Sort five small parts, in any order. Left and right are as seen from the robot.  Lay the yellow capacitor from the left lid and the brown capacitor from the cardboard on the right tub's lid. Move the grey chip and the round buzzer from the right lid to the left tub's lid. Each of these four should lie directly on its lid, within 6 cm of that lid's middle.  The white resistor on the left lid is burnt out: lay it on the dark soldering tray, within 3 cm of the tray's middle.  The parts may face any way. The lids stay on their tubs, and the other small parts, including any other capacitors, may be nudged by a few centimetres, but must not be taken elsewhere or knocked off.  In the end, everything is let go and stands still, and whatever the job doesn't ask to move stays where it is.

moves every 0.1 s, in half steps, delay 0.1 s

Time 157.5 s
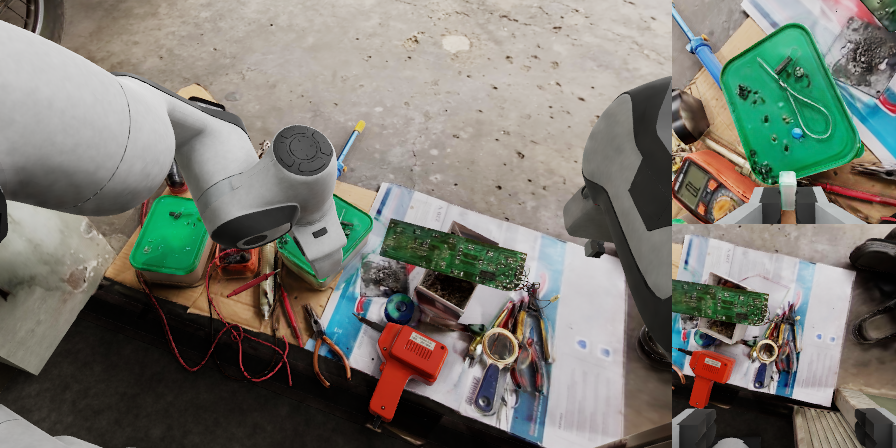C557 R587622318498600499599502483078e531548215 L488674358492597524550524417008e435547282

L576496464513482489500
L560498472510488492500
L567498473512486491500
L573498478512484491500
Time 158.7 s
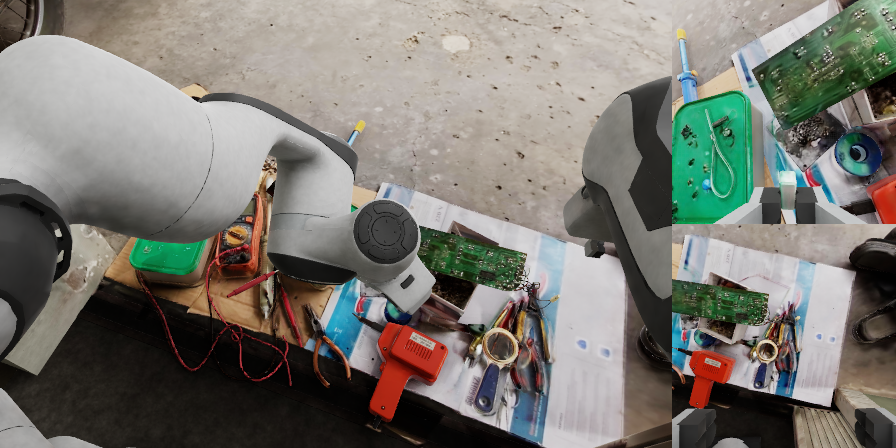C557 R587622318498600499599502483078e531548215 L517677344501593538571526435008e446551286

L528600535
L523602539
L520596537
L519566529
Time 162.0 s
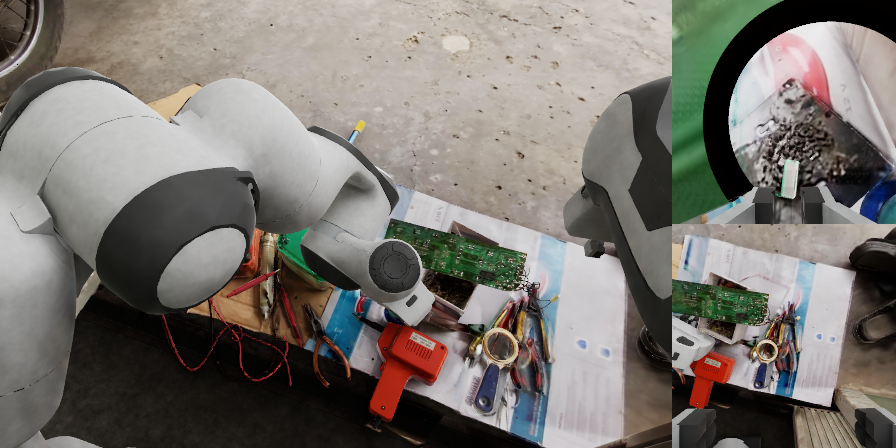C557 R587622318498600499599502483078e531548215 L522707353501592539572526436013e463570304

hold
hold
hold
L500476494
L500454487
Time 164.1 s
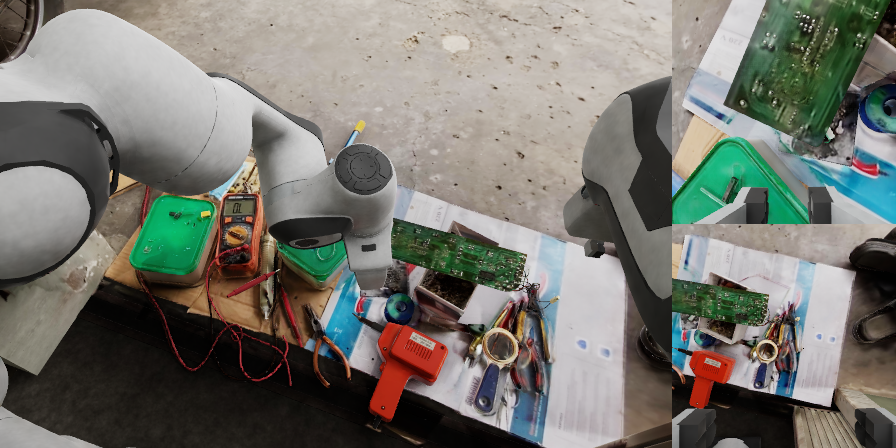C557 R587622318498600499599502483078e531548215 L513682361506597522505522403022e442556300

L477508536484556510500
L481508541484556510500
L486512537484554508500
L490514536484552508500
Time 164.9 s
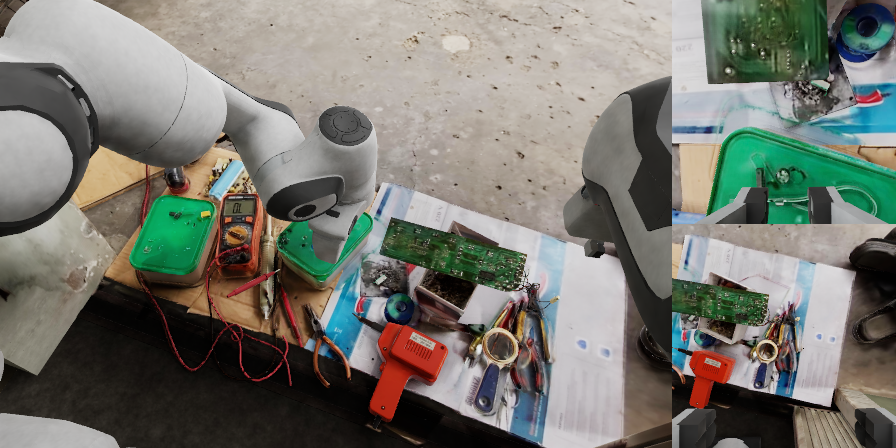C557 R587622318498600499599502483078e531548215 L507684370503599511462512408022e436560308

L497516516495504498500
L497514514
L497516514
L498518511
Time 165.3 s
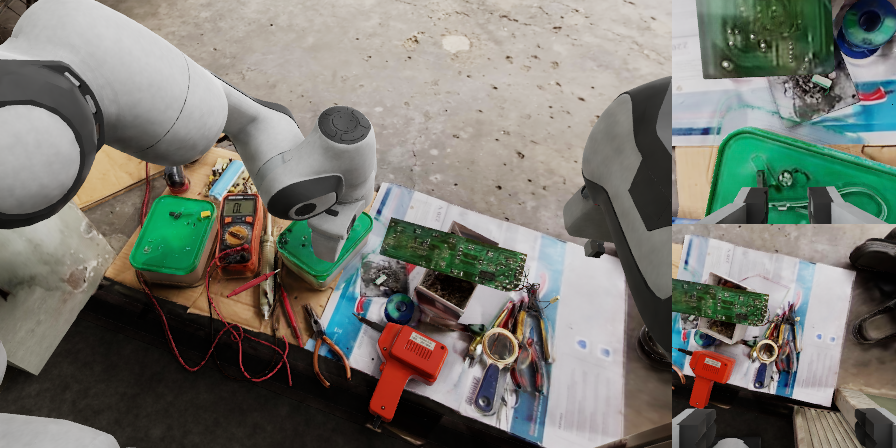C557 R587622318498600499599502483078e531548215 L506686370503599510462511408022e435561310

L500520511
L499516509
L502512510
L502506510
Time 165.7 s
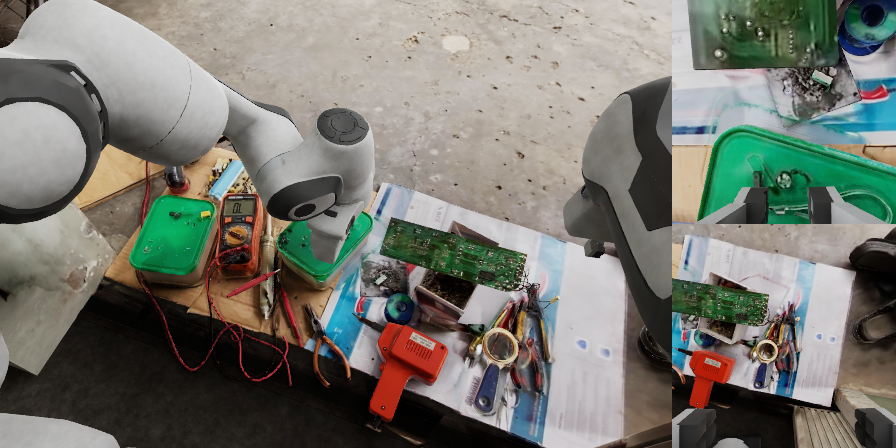C557 R587622318498600499599502483078e531548215 L506688370503600509462509408022e435562311

L502504510
L502504510
L502504510
L503504508
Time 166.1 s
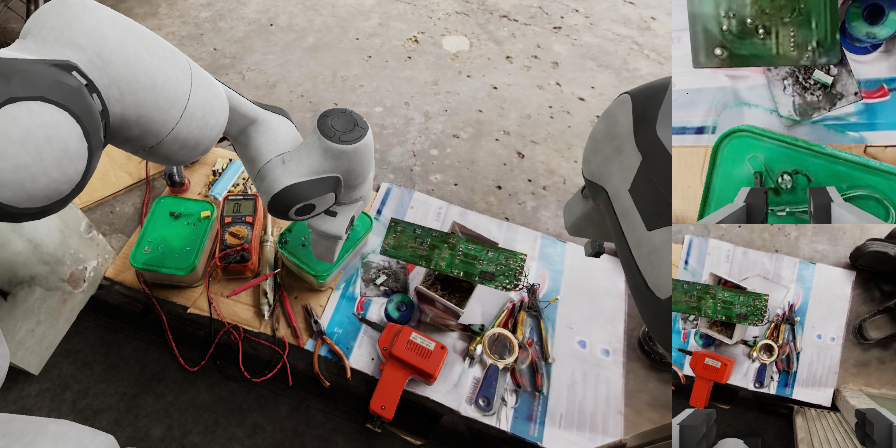C557 R587622318498600499599502483078e531548215 L506688371503600509462509408022e435563312

L502504506
L503502503
hold
hold
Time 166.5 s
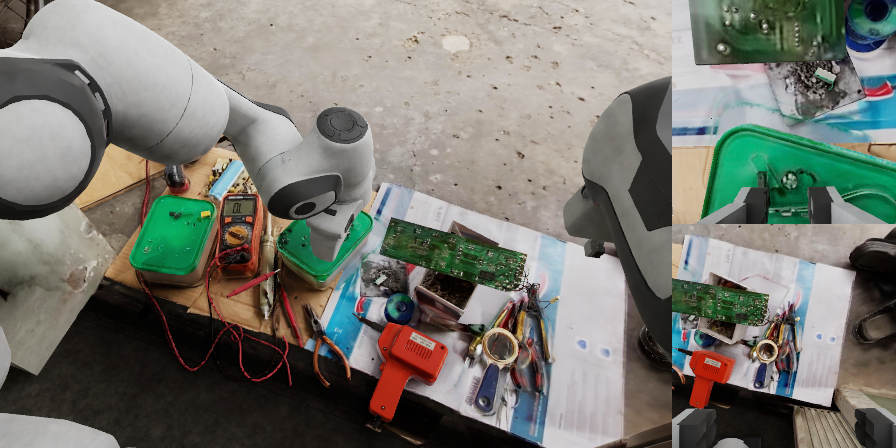C557 R587622318498600499599502483078e531548215 L506689372504600509461510408022e435563312

hold
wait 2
L501510502
L501516504
L504522505
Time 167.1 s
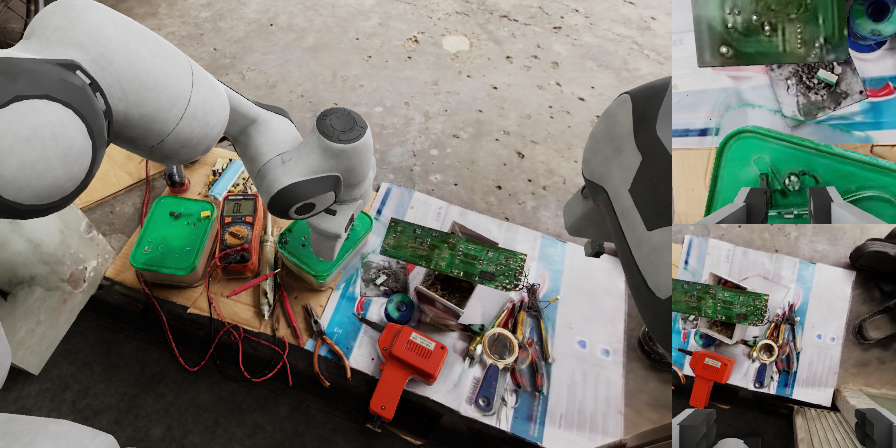C557 R587622318498600499599502483078e531548215 L506689372504599509460510409022e436564313

L505524502
L505524502
L504522500
L504516499
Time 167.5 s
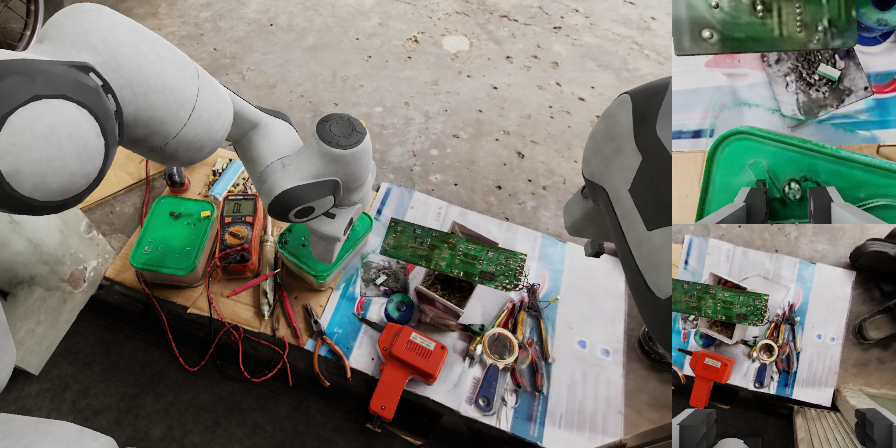C557 R587622318498600499599502483078e531548215 L506693372504600509459510409022e436565314

L500512496
L500508496
L501504497500494500500
L501500497500494500500
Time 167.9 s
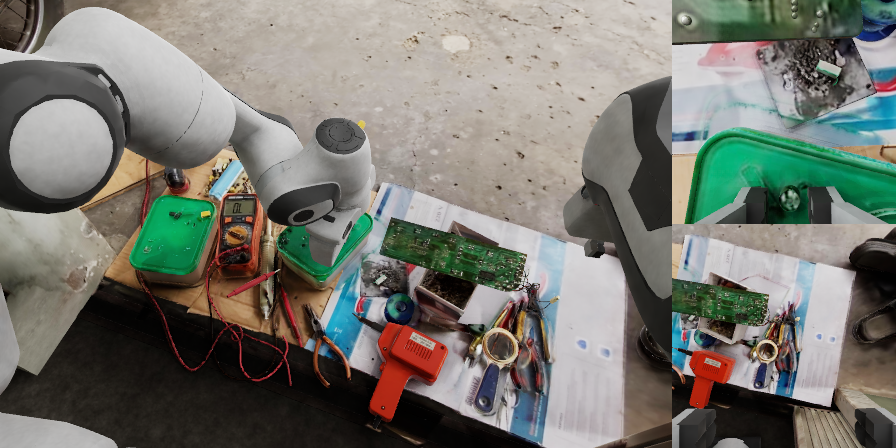C557 R587622318498600499599502483078e531548215 L506694372505600509459510410022e437566315

L501500497502494499500
L501500497502494499500
L501500497500494500500
L500500496
L502500495
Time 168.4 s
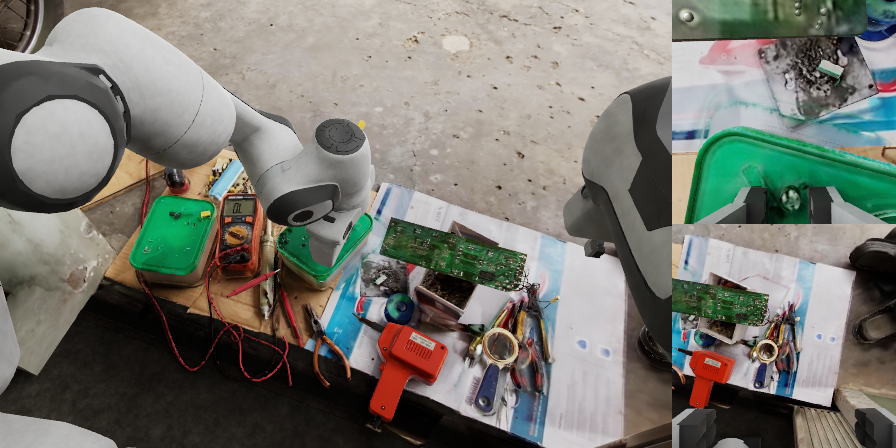C557 R587622318498600499599502483078e531548215 L506694372505599509460510409022e437566315

L502500495
L502500495
L502500495
L500500496
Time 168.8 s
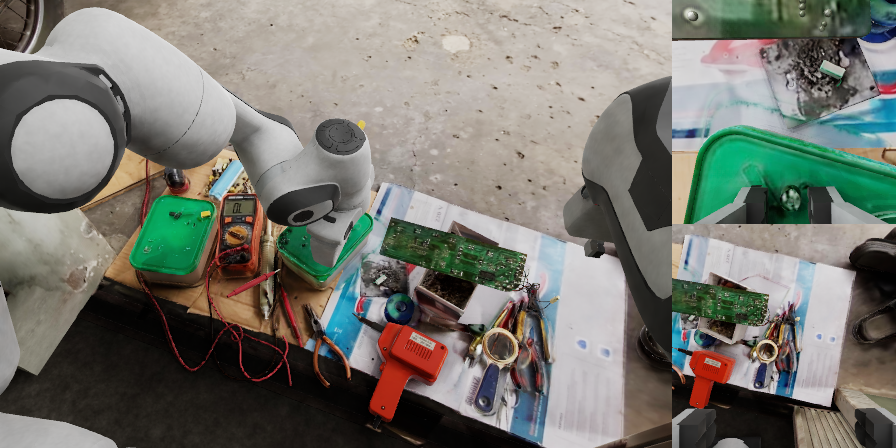C557 R587622318498600499599502483078e531548215 L506694372505599509461510408022e437566315

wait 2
L496500500
L496500500
L496500500501500502495
L496500500501500502495
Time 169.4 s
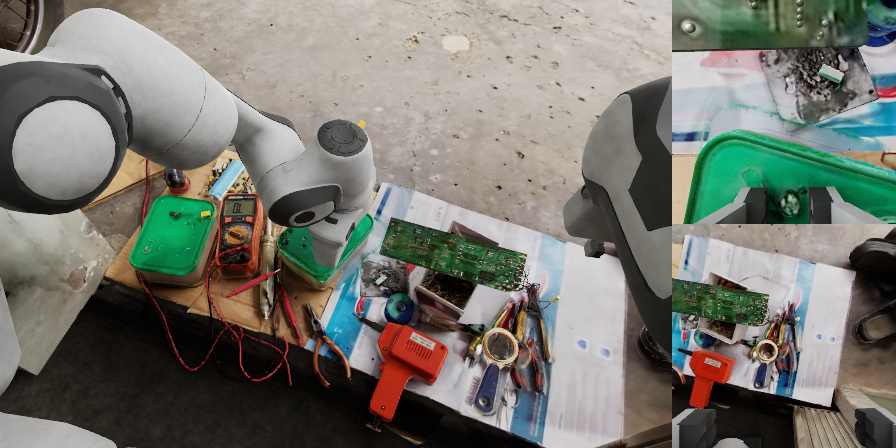C557 R587622318498600499599502483078e531548215 L507694372505599509461510409022e437566315

L496500500501500502494
L496498501501500502495
L496498501501500502495
L496498501501500502495
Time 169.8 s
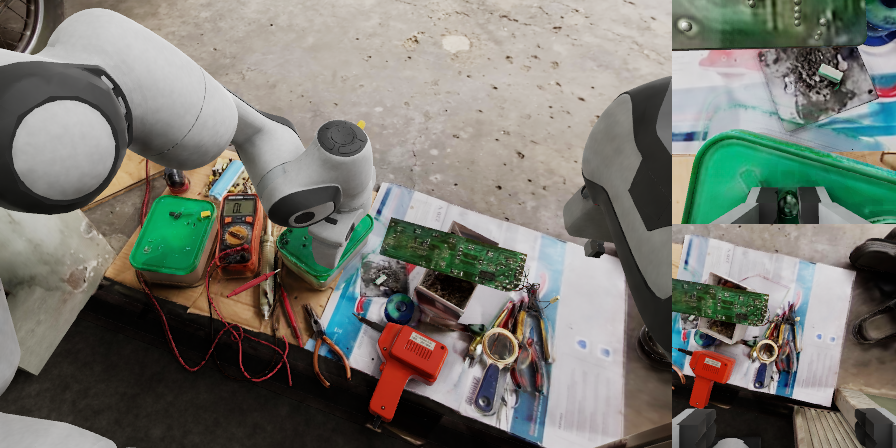C557 R587622318498600499599502483078e531548215 L507694372505599509461510408011e437566315

L496498501500500500495
L498498501500500500495
L498498501500500500507
hold
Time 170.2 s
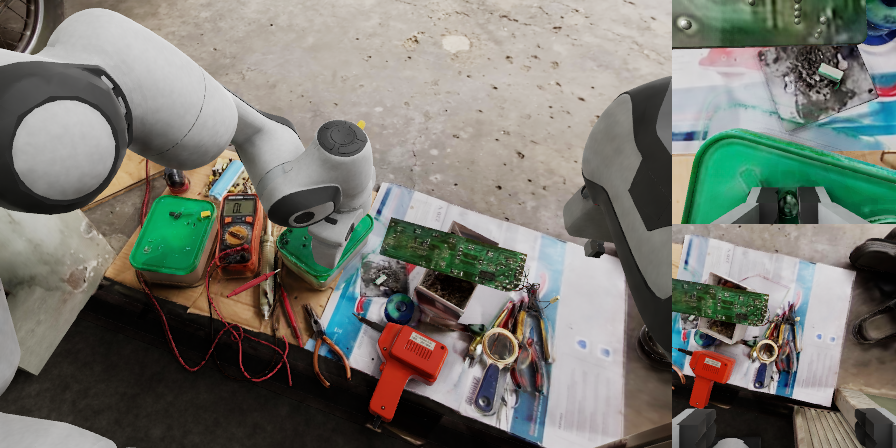C557 R587622318498600499599502483078e531548215 L507694372505599509461510409011e437566315

hold
hold
hold
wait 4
L496476500
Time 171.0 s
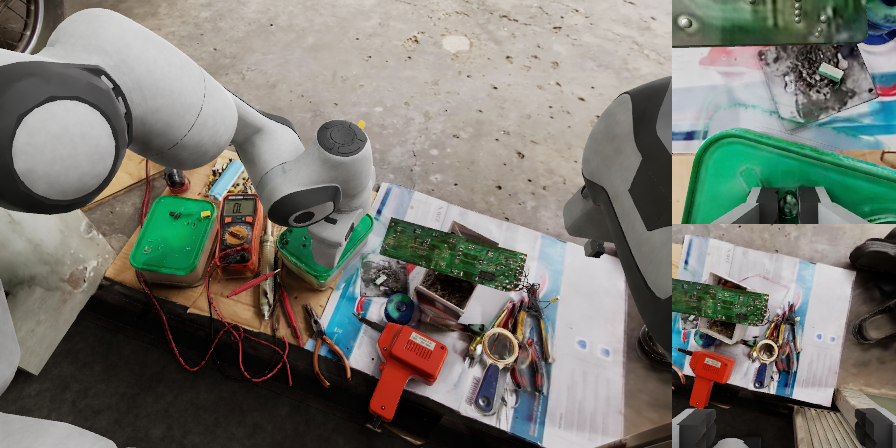C557 R587622318498600499599502483078e531548215 L507694372504599509461510408011e437566315

L496454500
L471436498500490500500
L449424493497480499500
L424438490496470500500
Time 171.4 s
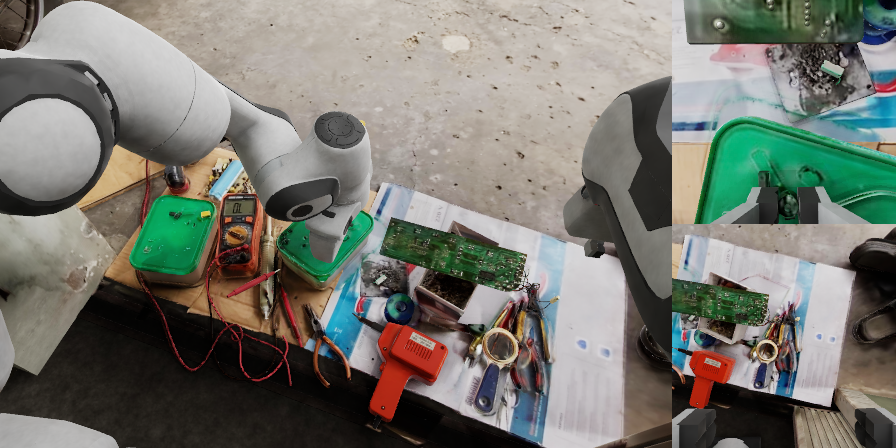C557 R587622318498600499599502483078e531548215 L504689373503599510466510407011e434563312

L408458487495462498500
L424476483495468498500
L425488481494464496500
L427494482496458495500
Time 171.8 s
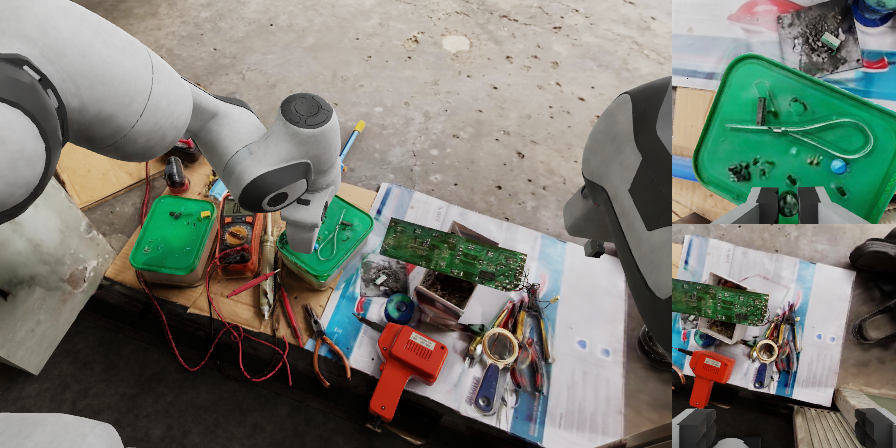C557 R587622318498600499599502483078e531548215 L490684373501600508482508402011e430557305

L446494486498464494500
L438494489498462494500
L433492491499458492500
L444492493499464492500
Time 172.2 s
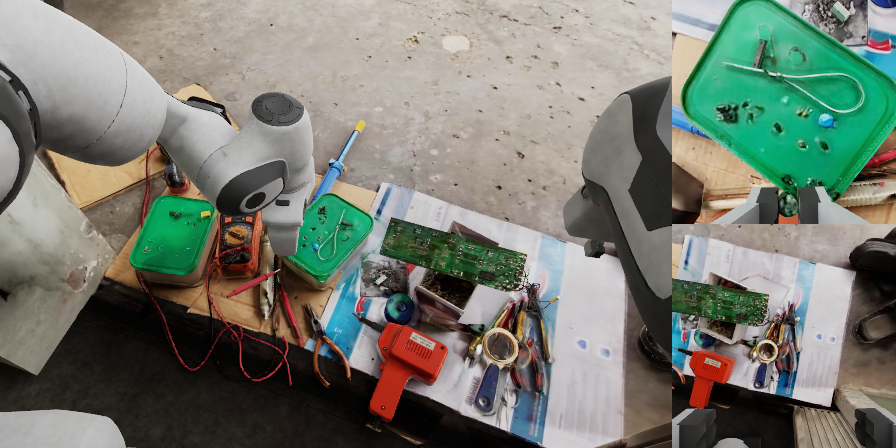C557 R587622318498600499599502483078e531548215 L479684372499600505501505400011e428554302

L436492494502462493500
L430494496502458493500
L445494495502464493500
L437494496502462493500
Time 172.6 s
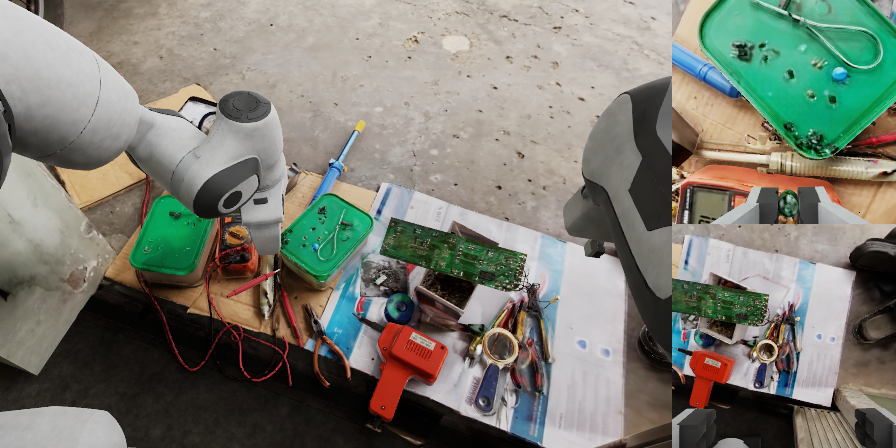C557 R587622318498600499599502483078e531548215 L467684371498600504520504402011e425552298

L432494495500458494500
L445494497502464493500
L437494497502462493500
L433494497502458493500
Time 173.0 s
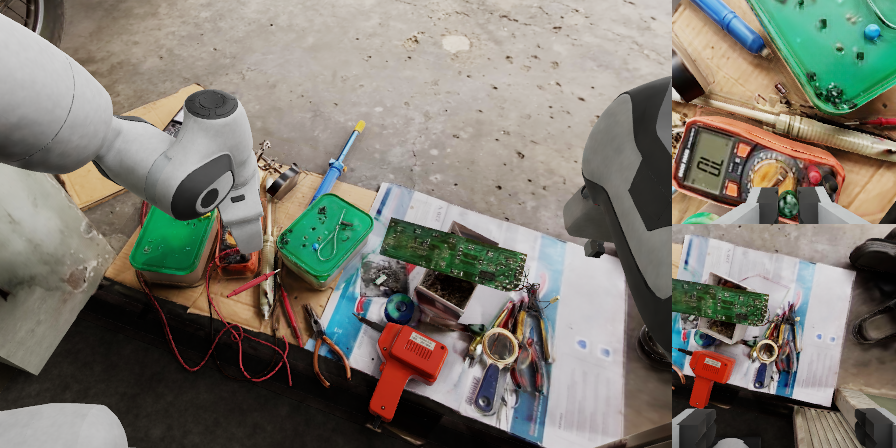C557 R587622318498600499599502483078e531548215 L456684371498600502538503407011e423551296

L444494499502464495500
L438494499502462495500
L432494500502458495500
L444494499502464495500
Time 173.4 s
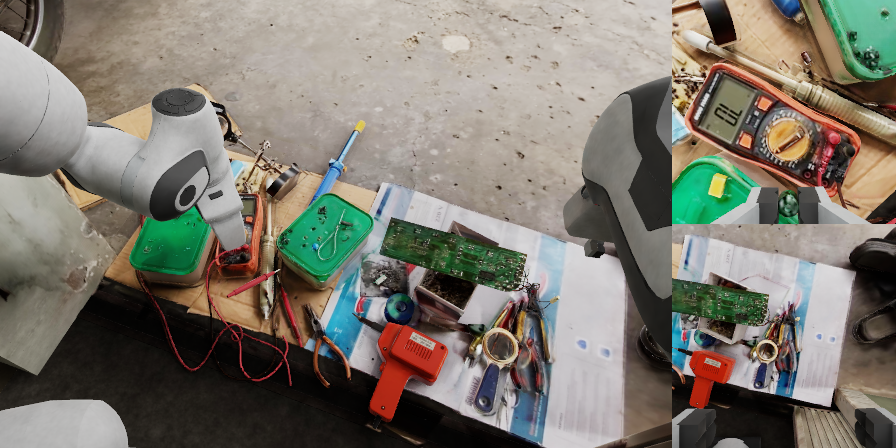C557 R587622318498600499599502483078e531548215 L445684371498600500555501416011e421550294

L438500499502460495500
L438506499502458495500
L451508501502464495500
L460518502502472495500
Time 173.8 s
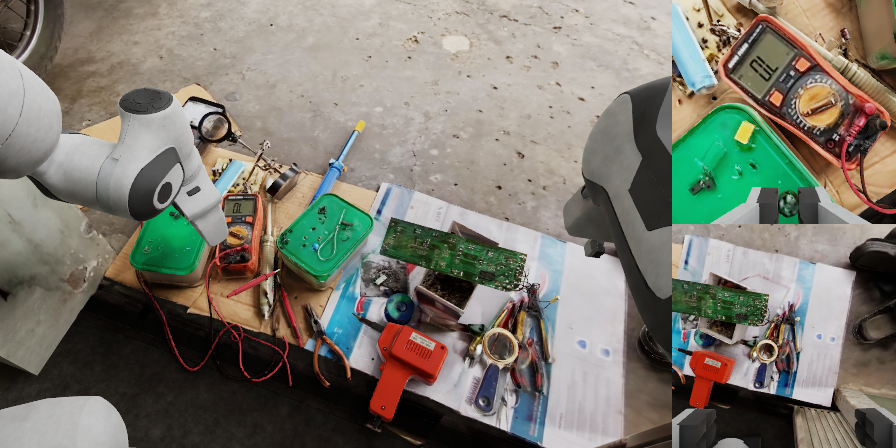C557 R587622318498600499599502483078e531548215 L433684370498600499570501428011e420549293

L474526503504482494500
L482532504504486494500
L492532507504490494500
L499534509502494495500
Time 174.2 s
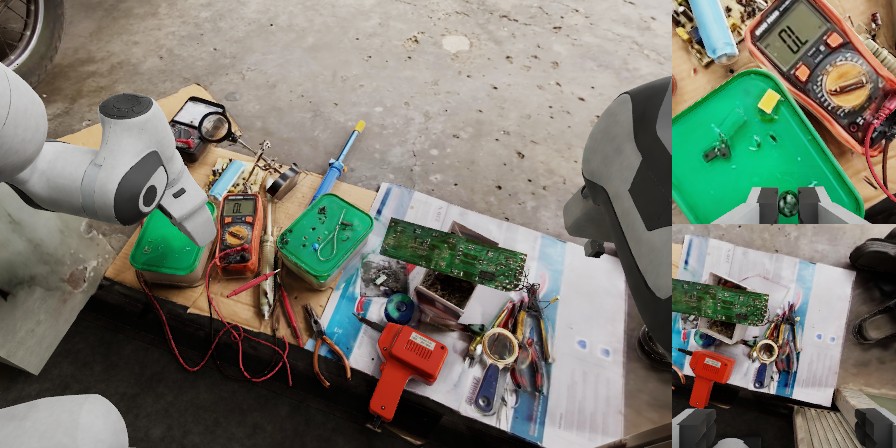C557 R587622318498600499599502483078e531548215 L428687369498600498575500434011e418550294

L504534511504496494500
L507534512505498496500
L506534515
L507528514
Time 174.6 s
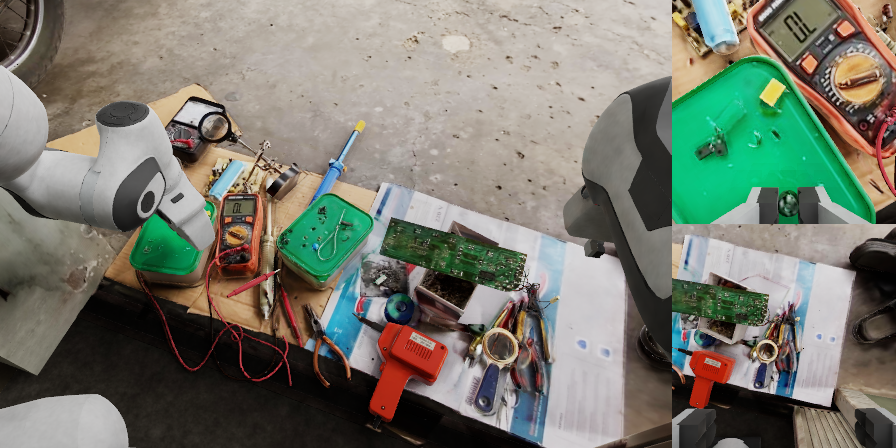C557 R587622318498600499599502483078e531548215 L427690369499600498576500435011e417551296

L509526514
L512526515
L513526517
L513522517
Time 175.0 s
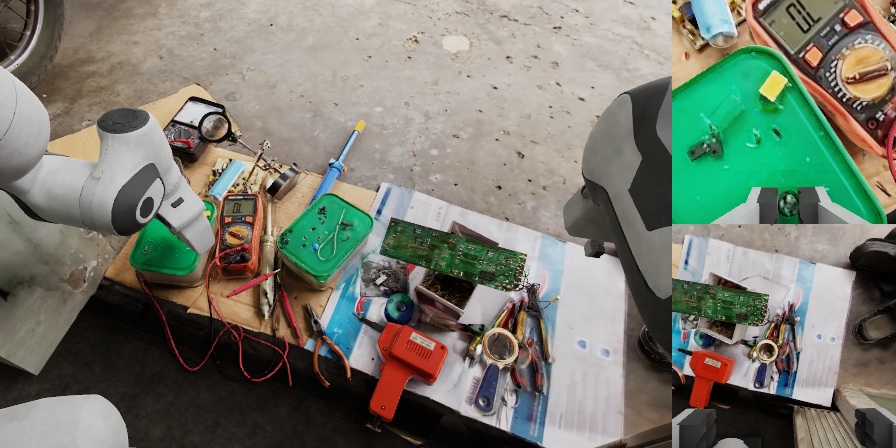C557 R587622318498600499599502483078e531548215 L427692368499600498576500435011e416552298

L513518517
L511514519
L511512519
L511510517
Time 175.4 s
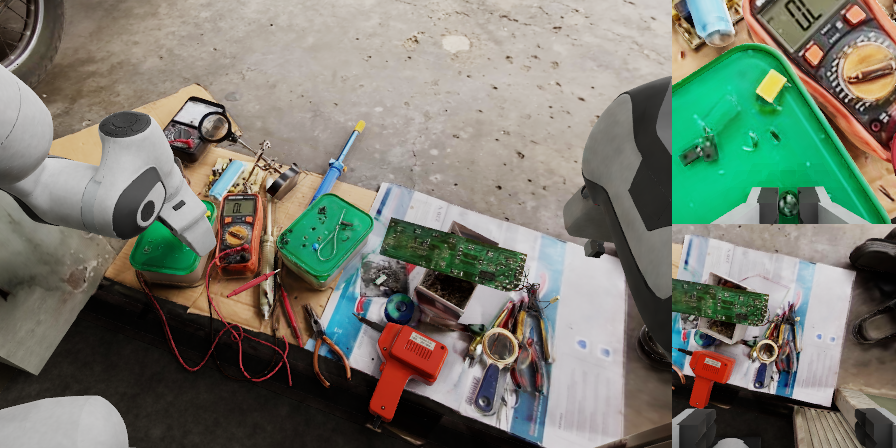C557 R587622318498600499599502483078e531548215 L427693369500600499576500435011e416553300

L507508512
L503506508
L500502504
hold
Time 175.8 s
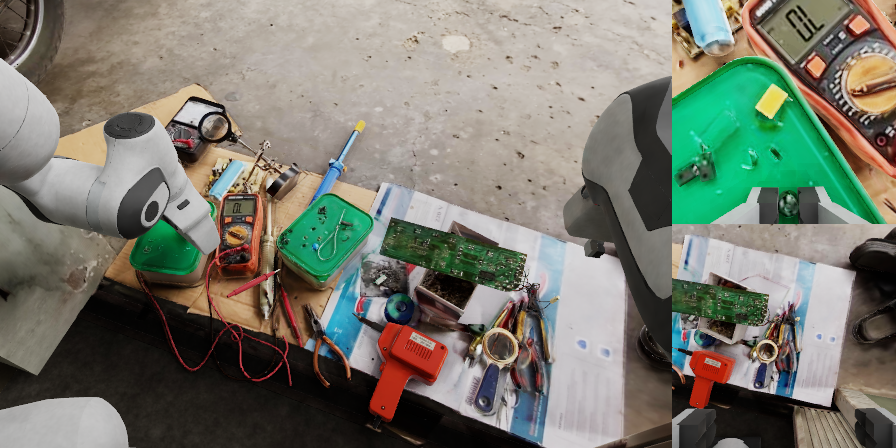C557 R587622318498600499599502483078e531548215 L428695370500600500576500435011e416554301

hold
L499496498
L499496498
L499496498
L499496498
L499496498
L499496498
L499496498
L499496498500500500514
L499496496500500500508
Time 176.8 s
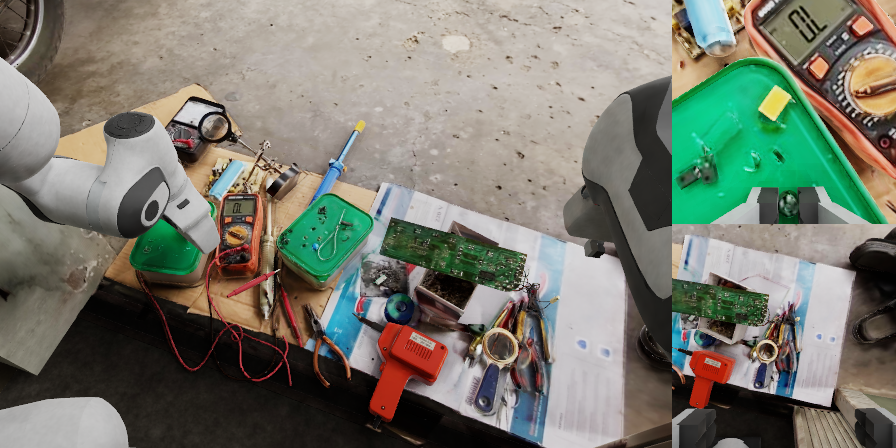C557 R587622318498600499599502483078e531548215 L428695371500600500576500435014e416554302

L499496496
L500498496
L500498496
L500500496
